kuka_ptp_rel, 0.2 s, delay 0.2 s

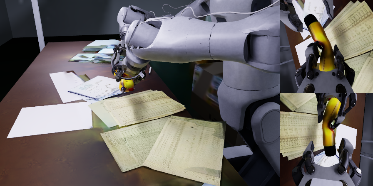R joints -35 -50 44 -98 -53 -57 40, 465 -53 155, 21 70 -68, 90 13 41, 83. L joints 12 -52 -11 -89 61 -49 -12, 466 20 133, 12 -69 -72, -87 27 -40, 45. Camera 585 811 433, -19 -90 -40, -98 20 0

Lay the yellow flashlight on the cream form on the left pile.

R: PTP_REL {A1 3.57, A2 1.95, A3 -3.71, A4 0.24, A5 9.37, A6 11.41, A7 9.35}
R: GRIP(66.6)
L: PTP_REL {A1 2.16, A2 10.76, A3 1.08, A4 -9.72, A5 -8.59, A6 9.22, A7 -6.10}
L: GRIP(0.0)
